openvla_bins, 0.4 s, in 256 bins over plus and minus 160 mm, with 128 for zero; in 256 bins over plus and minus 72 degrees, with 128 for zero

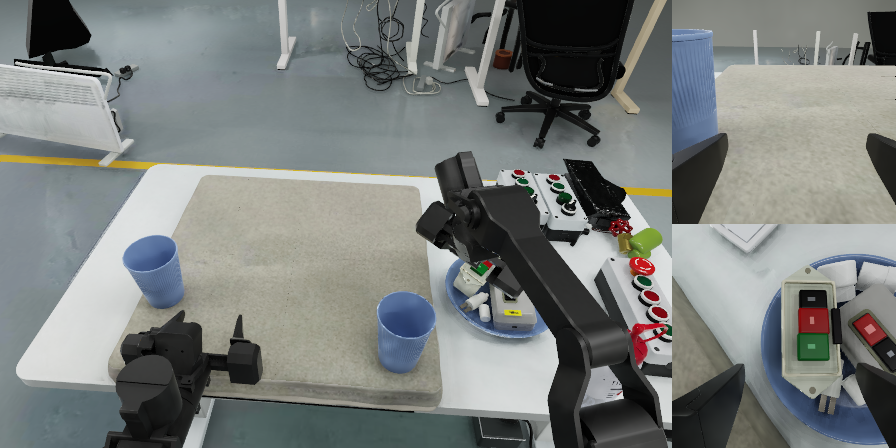R 234 57 746, 28 28 92, 74 55 -39, 68. L -191 146 661, 8 -57 82, 100 6 -6, 86. Camera 605, 2 -74 -67

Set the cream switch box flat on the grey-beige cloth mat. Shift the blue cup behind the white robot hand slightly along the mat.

127 128 129 128 129 128 203 67 122 132 128 113 114 254
